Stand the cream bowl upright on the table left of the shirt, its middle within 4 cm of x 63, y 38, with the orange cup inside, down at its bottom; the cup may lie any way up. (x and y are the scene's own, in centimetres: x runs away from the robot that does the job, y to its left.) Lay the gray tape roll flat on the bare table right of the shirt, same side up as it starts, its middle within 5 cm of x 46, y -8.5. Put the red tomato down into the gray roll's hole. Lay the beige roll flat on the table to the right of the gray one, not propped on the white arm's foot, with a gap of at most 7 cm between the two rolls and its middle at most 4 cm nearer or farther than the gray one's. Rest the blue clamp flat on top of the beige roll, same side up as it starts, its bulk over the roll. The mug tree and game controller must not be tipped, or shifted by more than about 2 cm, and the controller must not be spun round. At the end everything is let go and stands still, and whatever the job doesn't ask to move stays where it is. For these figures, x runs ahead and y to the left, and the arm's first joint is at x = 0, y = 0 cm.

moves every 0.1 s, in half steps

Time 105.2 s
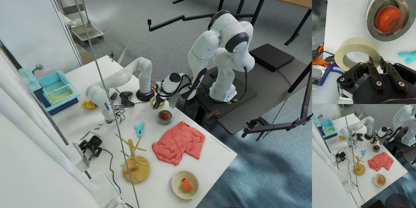C549 R495744454466593514466501406023e583598448

R460540524501508506490
R462548508501504506490
R462552498
R459550490
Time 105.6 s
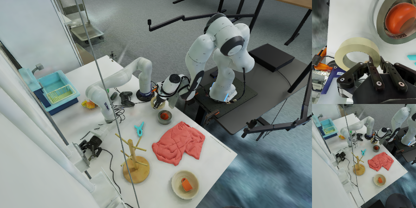C549 R496751458467593514464501407023e579602447

R454542484
R450536484
R450528484
R450518484
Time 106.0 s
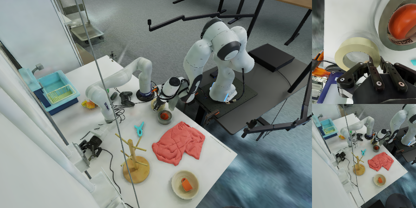C549 R496756458467593515463502407023e575606445

R452516484
R454516484
R454520484
R456522485
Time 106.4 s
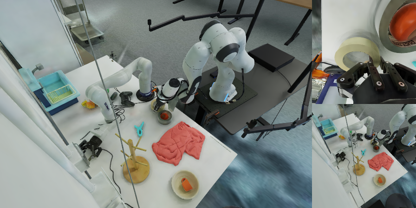C549 R496758458466593515463502407023e574608444

R456518485
R456512485
R456506485
R454504484
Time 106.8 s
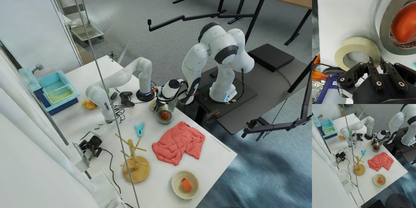C549 R495760458466593515463502407023e573610443

R460502486
R470502488
R483502492
R493500496
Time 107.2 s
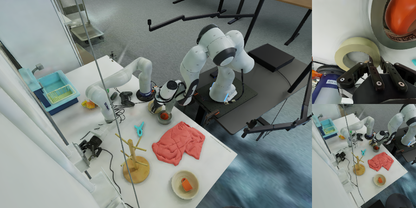C549 R490760456464592515463500407023e571612442

hold
R504498501
R506496501
R506496501
R506496501
R506496501
R506496501
R506496501
R506496501
R506496501
R504496501
R504496501
R504496501
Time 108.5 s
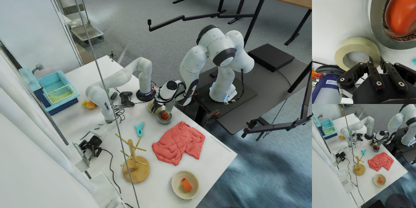C549 R490760456464592515463501407023e571612442

R502496500
hold
hold
hold
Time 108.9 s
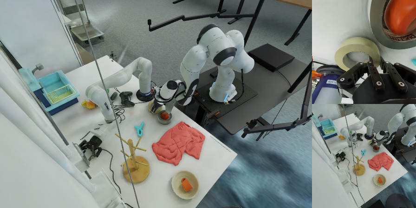C549 R490760456464592515463500407023e571612442

hold
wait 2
R500500500500498500521
R500500500500498500521
R500500500500498500521
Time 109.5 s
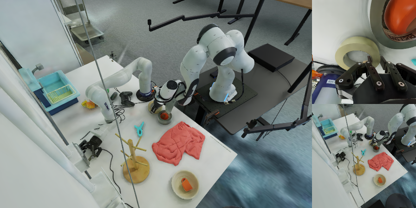C549 R490760456464592514463500407036e572611442

R500502500500498500513
hold
R502504502
R502504502
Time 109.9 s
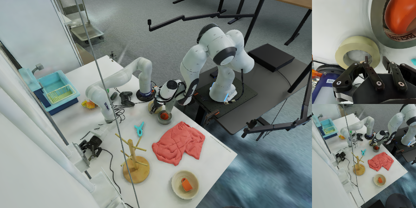C549 R490760456464592514464500407045e572611442

hold
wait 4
R507478493
R517456489
R530428486495516495500
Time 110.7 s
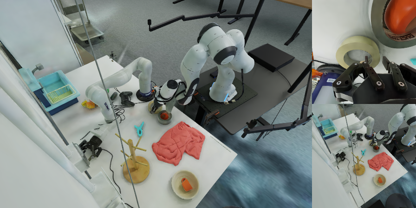C549 R491758456464592514464500407045e573609443

R540406484489530492500
R536404475486544487500
R528410463483552484500
R507436444481556484506
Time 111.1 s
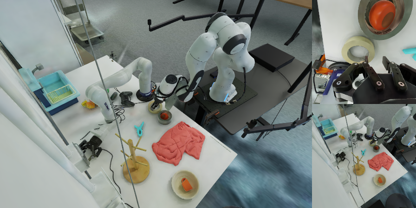C549 R494746453471595515448498414045e581600448

R484458429481556484506
R475478442486542489505
R460496435488542489500
R453508431488544489500
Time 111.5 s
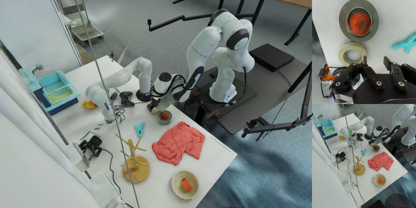C549 R492741444480597512432495427050e583597451

R455512442490538490500
R446518434490540490509
R442522427490544488509
R448522434492540490507
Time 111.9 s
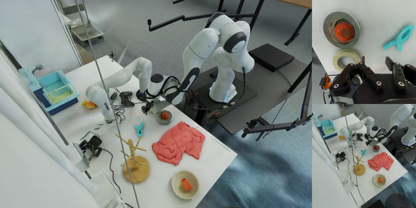C549 R486740436486599509420494440060e580600449

R444524427490542488500
R442526423490544488500
R449524430490538488500
R449524432490536490508
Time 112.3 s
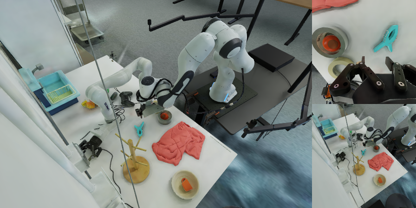C549 R479740428492599506411496454060e576605445

R454524435492534490508
R460524439492532490507
R465524442492528490500
R474524450493522493500
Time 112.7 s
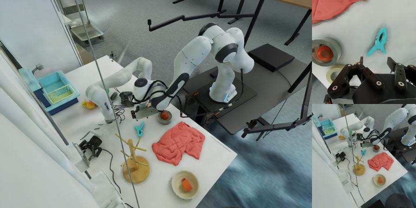C549 R474741422496600503406497465068e572610444

R477522454495520493500
R482520459495518493500
R484520458495518493500
R486518460495518493500
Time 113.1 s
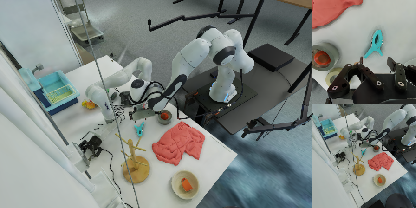C549 R471741419497600502404498471068e570613443

R486520460495516493500
R488520461495516493500
R491520465495512495500
R494518470495510495500
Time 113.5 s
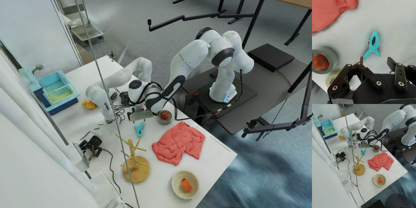C549 R470741418498600501403498475068e569614442

R497518473497508495500
R499516473497508495500
R501516474497508495500
R501518474497508495500
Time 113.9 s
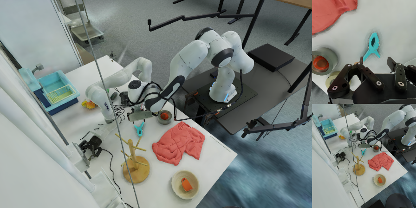C549 R469742416499600500403499476068e568615442

R500516480499506496500
R499512485
R497506493
hold
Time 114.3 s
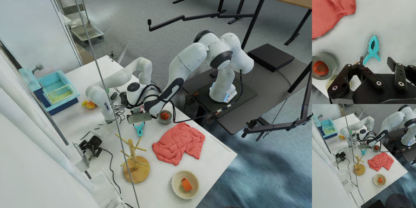C549 R469744414501600500402501478068e567618441

hold
R502496502
R501496504
R503496505
R503496505
R503496505
R504496503
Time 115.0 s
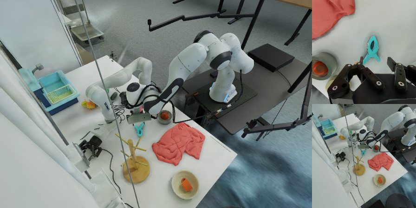C549 R469744414500600500402500478068e567618441

R504496503
R504498501
R504498501
R504498501
R504498501
R504498501
R504498501
R504498501
R504498501
R504498501
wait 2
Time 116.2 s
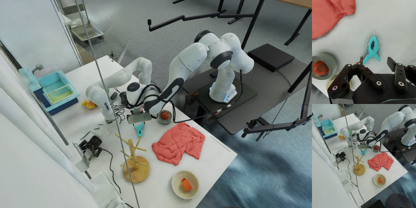C549 R469744414501600500402501478068e567618441

hold
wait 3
R499518487
R499536475
R499556473
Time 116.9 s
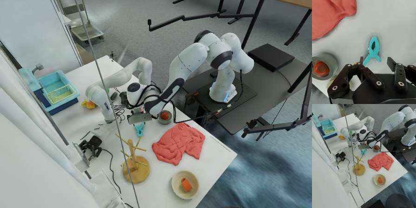C549 R471744413501600500403501478068e567618440

R495572473500502502500
R488566479
R481564484
R477558485
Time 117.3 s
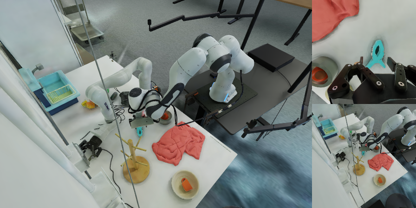C549 R473752412502600501403502477068e566621438

R475552485
R475546485
R475542485
R475540485
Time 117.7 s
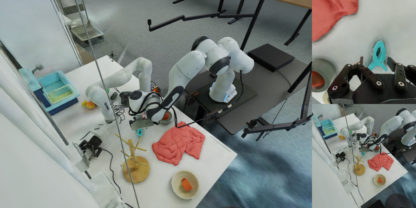C549 R473756412502600502403502478068e566624437

R475540485
R475540485
R474540487
R474538487
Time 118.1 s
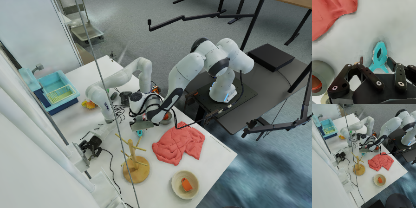C549 R473759412502600502403502478068e565625437

R474532487
R475526485
R475522485
R477522485
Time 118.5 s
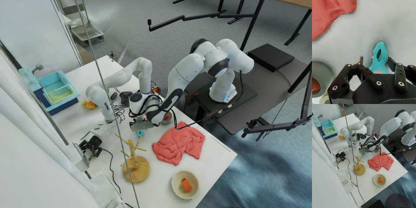C549 R472760412501600502403502478068e564626436

R476522487
R478522487
R480520490
R485514493
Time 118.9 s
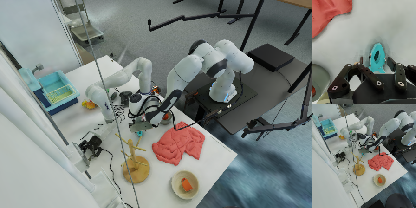C549 R470762411501600500402501478068e563628437

R491508494
R497500495
R500496498
R502494498
